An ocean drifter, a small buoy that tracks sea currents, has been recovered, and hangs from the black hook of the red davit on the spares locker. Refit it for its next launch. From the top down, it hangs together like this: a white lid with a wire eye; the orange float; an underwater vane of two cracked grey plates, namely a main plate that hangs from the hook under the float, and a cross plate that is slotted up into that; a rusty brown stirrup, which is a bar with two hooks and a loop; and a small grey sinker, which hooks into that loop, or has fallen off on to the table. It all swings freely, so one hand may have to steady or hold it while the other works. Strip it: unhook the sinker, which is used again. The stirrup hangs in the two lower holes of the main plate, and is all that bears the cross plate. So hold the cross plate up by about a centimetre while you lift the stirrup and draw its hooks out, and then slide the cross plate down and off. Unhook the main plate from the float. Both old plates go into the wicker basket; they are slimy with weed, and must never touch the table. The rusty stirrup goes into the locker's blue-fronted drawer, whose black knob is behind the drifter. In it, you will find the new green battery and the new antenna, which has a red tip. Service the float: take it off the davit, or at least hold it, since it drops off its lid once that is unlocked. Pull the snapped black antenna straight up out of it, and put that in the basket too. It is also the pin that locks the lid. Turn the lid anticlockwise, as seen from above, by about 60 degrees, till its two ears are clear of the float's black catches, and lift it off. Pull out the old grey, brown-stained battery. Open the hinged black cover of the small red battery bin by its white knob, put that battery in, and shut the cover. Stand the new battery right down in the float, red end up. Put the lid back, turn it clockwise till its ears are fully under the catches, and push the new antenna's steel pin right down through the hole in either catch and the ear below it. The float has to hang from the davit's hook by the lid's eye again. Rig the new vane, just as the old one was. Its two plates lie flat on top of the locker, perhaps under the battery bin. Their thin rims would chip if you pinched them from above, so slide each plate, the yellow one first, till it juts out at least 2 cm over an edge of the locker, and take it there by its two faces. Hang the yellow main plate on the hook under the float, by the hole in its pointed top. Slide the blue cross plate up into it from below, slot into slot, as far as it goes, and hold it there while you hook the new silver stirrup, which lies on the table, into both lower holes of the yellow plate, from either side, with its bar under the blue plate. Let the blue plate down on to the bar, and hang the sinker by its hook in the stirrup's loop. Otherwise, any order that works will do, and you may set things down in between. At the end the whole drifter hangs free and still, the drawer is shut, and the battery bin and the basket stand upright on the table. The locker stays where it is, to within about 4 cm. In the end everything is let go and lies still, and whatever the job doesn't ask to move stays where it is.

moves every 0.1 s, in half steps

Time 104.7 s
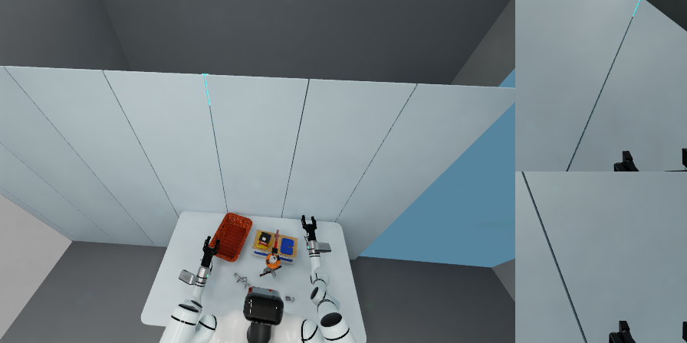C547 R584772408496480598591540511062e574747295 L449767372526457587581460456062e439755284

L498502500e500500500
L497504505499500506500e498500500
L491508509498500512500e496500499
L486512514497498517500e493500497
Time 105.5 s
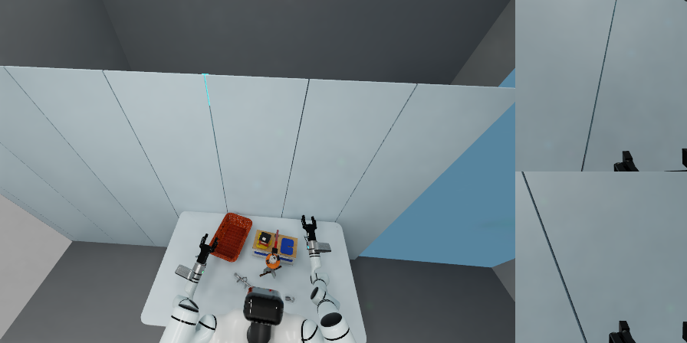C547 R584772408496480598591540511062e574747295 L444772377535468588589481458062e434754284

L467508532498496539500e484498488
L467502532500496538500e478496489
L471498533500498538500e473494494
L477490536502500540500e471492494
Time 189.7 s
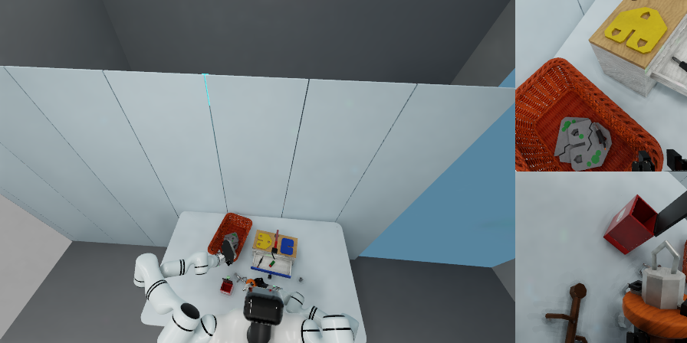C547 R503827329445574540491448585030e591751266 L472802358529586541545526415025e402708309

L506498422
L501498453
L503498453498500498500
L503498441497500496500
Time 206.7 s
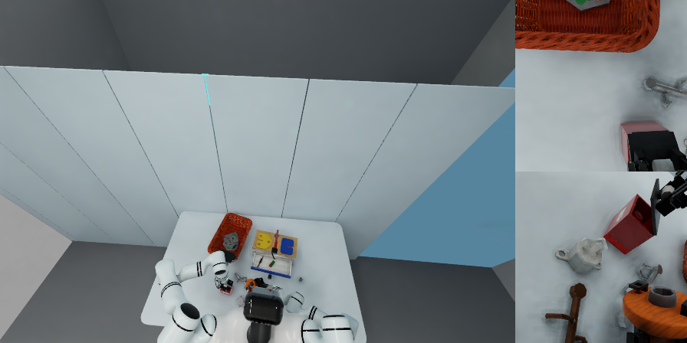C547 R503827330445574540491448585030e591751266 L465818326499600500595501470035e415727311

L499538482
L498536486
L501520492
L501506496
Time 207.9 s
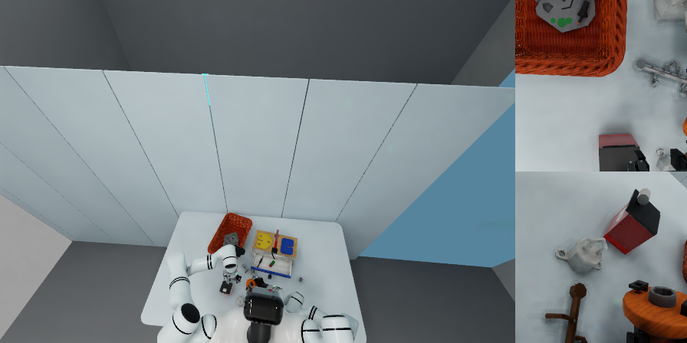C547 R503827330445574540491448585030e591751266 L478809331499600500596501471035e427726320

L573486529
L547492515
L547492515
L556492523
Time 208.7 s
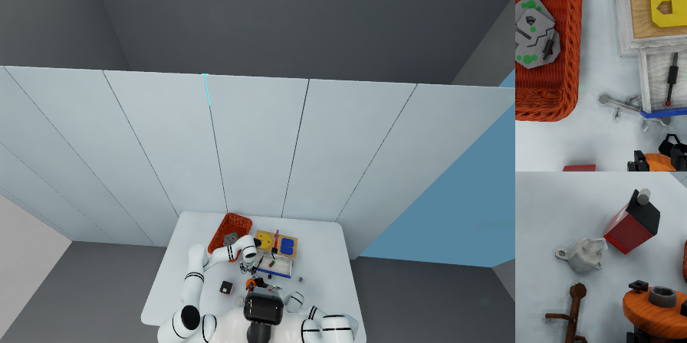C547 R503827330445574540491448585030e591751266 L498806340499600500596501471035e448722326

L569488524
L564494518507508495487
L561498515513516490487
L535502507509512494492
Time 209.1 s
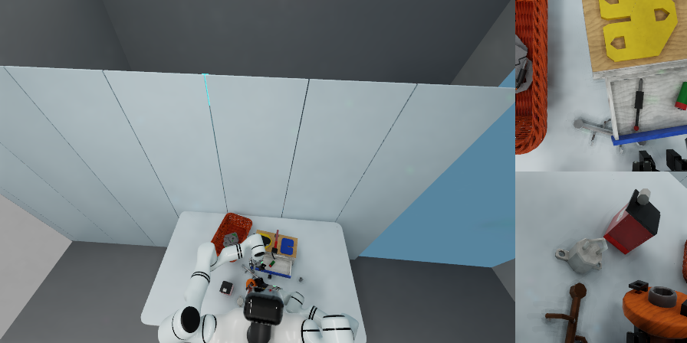C547 R503827330445574540491448585030e591751266 L510805344503600505594499465024e456721327

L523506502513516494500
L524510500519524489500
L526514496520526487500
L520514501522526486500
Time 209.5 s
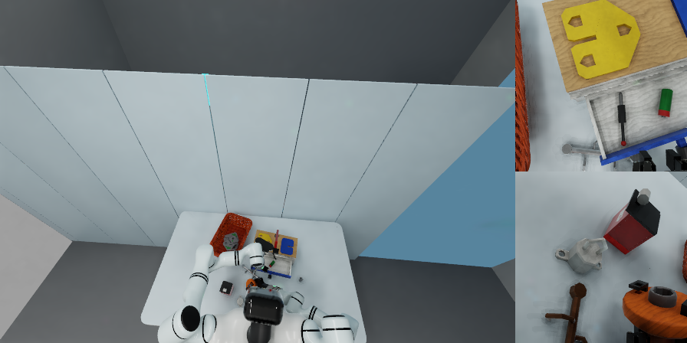C547 R503827330445574540491448585030e591751266 L514807345512598517587498451023e453724326

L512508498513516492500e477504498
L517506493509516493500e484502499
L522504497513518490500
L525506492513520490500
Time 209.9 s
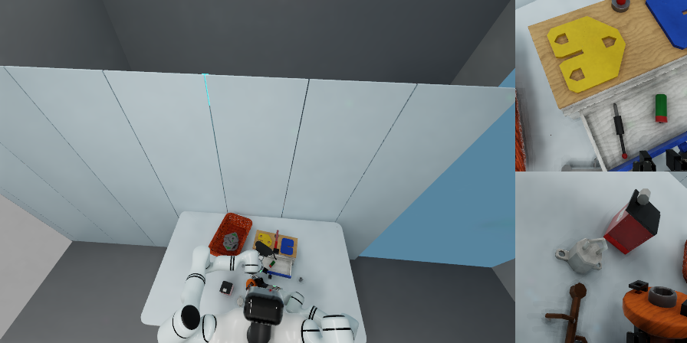C547 R503827330445574540491448585030e591751266 L516809346518595525581500442023e448725325

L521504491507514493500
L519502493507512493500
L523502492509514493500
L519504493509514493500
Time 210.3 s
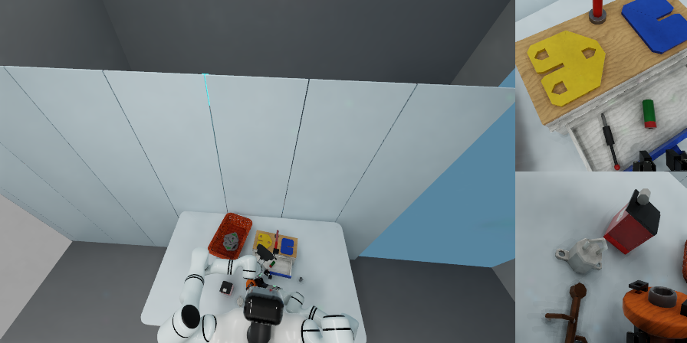C547 R503827330445574540491448585030e591751266 L520810345525592529575500434023e446727324

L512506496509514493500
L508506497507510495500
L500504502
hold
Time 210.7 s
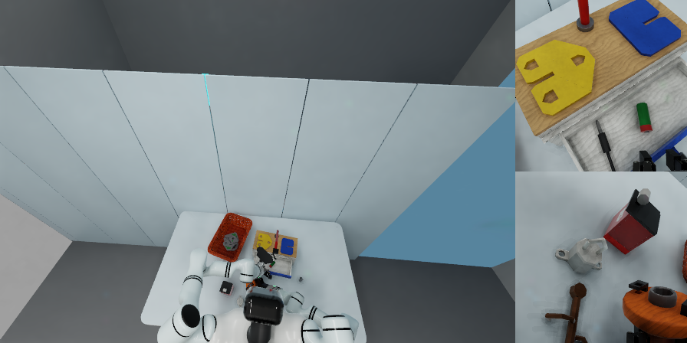C547 R503827330445574540491448585030e591751266 L521810344529590531572501430023e444729322

hold
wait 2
L502500502506498489500
L505500503513496478500
L499502504514496473500
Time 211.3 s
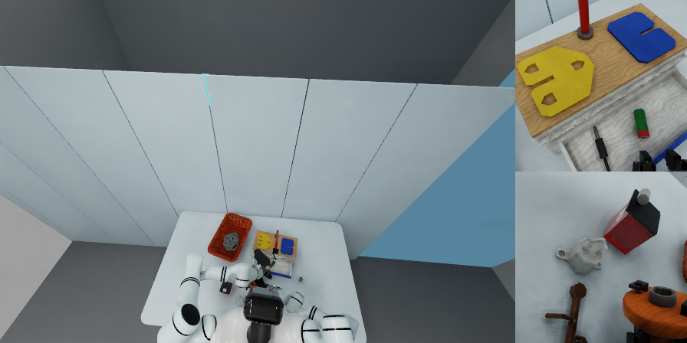C547 R503827330445574540491448585030e591751266 L522810345538585537572497431023e438732318

L497502507514496473500
L497502507514496473500
L499504504514496473500
L496504503508498485500
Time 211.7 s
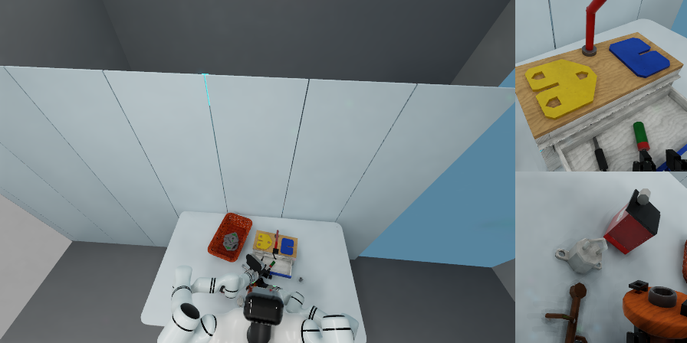C547 R503827330445574540491448585030e591751266 L523810346552573545572491432023e428739308

L494506499
hold
hold
hold
L514510514
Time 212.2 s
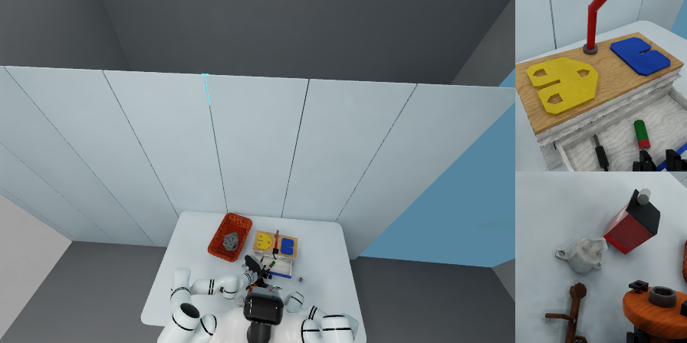C547 R503827330445574540491448585030e591751266 L523811347552572546573490432023e427740307

L526520524
L534516523
L531512515
L525510514
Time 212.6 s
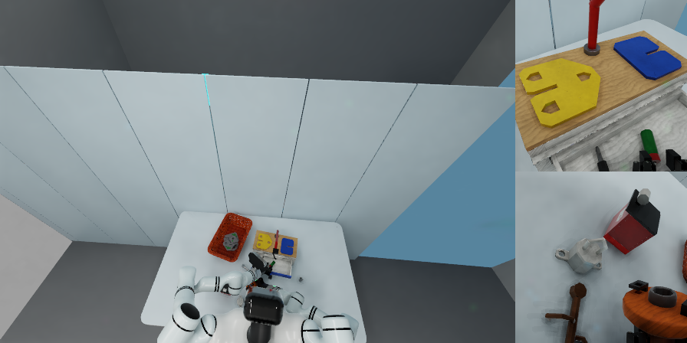C547 R503827330445574540491448585030e591751266 L527814351552572546573491432023e432741309

L515506508
L511506504
L509510503
L509510503
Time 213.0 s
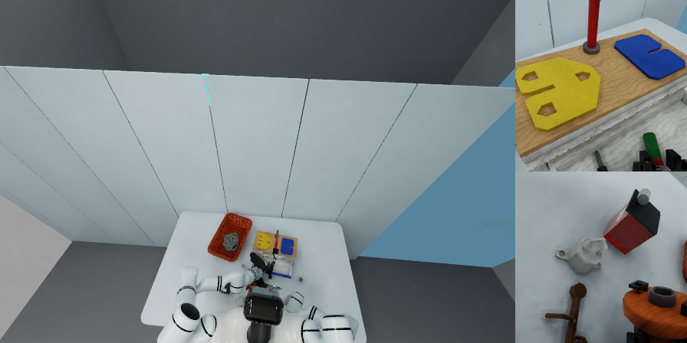C547 R503827330445574540491448585030e591751266 L529817352552572546573490432023e434741309

L509508503
L509510503
L509510503
L509506503
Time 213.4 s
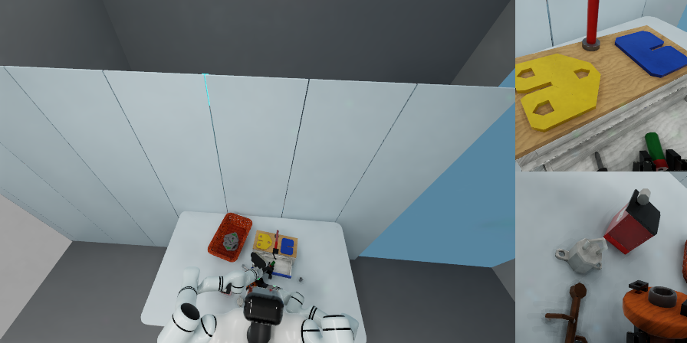C547 R503827330445574540491448585030e591751266 L530819353552572546573490432023e436742308

L506502501500498498477
L504498499500498498477
L500500500500500500485e501496506
L500500500500500500485
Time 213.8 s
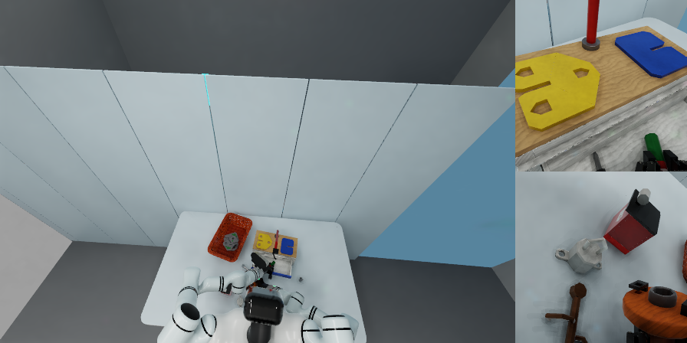C547 R503827330445574540491448585030e591751266 L530819353552572546573490433016e436742308

L500498500500502500485
hold
hold
hold
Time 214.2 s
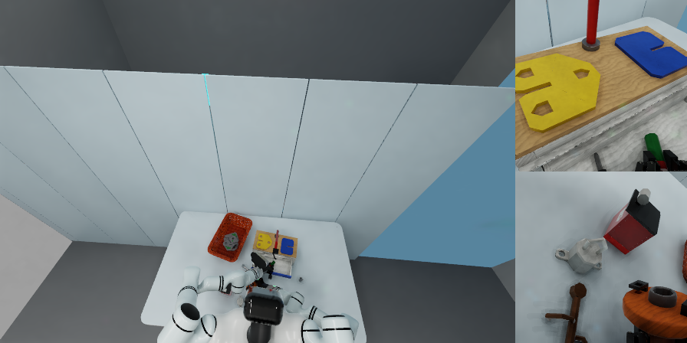C547 R503827330445574540491448585030e591751266 L530819353552572546573490432016e436742309

hold
hold
hold
L494474499
L487446496
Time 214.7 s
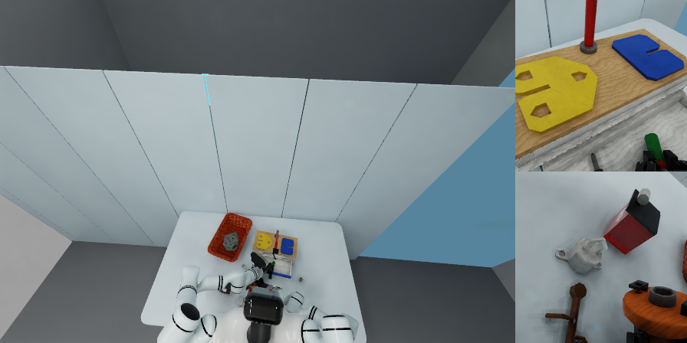C547 R503827330445574540491448585030e591751266 L530815352553572545572489432016e434740310

L462452490
L440472479
L438492479
L440496477
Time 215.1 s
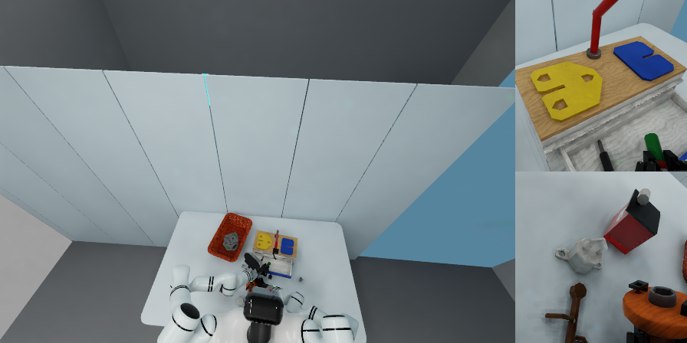C547 R503827330445574540491448585030e591751266 L521809347554571545572489431016e425737308

L434496470
L428498467
L451500483
L452498481e461498460
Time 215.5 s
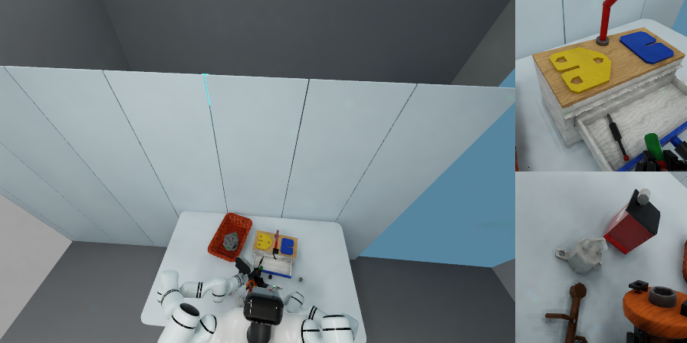C547 R503827330445574540491448585030e591751266 L511808342553572545572490432016e414735302

L445494470e449494447
L430498465
L450500480
L452498479
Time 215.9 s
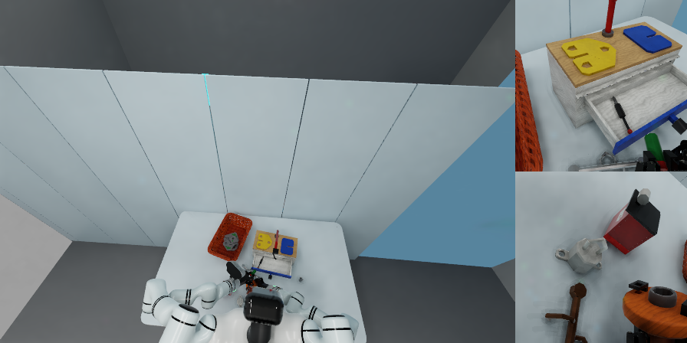C547 R503827330445574540491448585030e591751266 L501807336553572545572489432016e405732293

L445494470
L430498465
L452502479e470482450
L462504478495502509490e481480483
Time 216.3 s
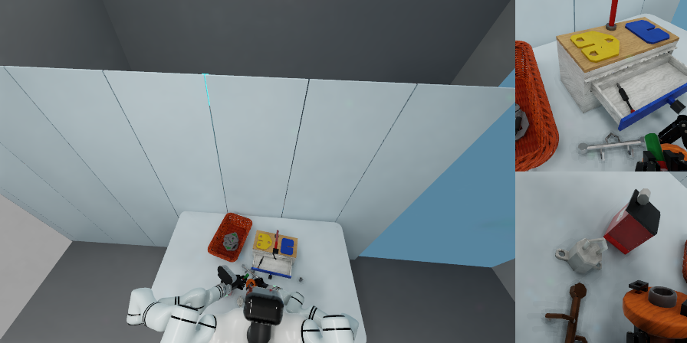C547 R503827330445574540491448585030e591751266 L491806331553572545572490431016e398727286

L462502467490504514490
L473508472485510523490
L491512481482514527490
L508508487484518527490
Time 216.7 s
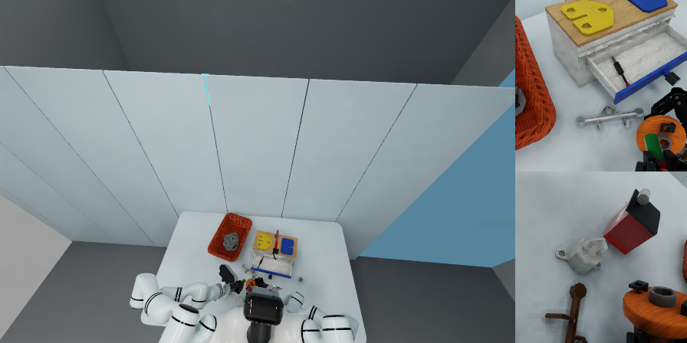C547 R503827330445574540491448585030e591751266 L487808325543584532569493428016e401721298

L508510485482518527490
L510510484482518527490
L510510486482518527490e576482581
L512508486482518527490e577486567
